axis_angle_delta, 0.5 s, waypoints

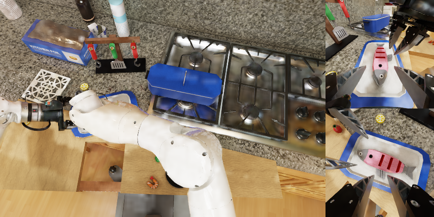R 448 206 59, 26 19 -95, 61 -79 1, 36. L 475 298 59, 24 -78 -58, -96 -30 0, 74. Camera 174 -56 849, 40 2 -92, 5 -100 0

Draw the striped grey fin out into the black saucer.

right position: 0.3 0.1 -2.9; rotation: -0.45 0.88 -0.13 2.7
left position: 0.6 -2.2 -3.7; rotation: -0.28 -0.20 0.94 0.1; gripper: 7.5
